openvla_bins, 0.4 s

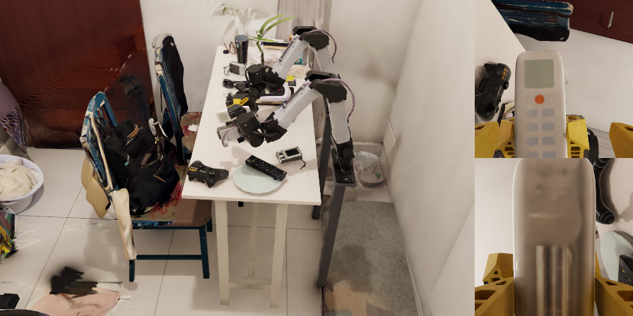R 7 -182 1814, -46 67 -58, 29 73 62, 54. L -12 -152 1761, -44 -47 77, -27 -75 -61, 82. Camera 1203, -1 -76 -65

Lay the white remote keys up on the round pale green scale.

128 128 128 128 128 128 82 126 127 131 128 127 129 223
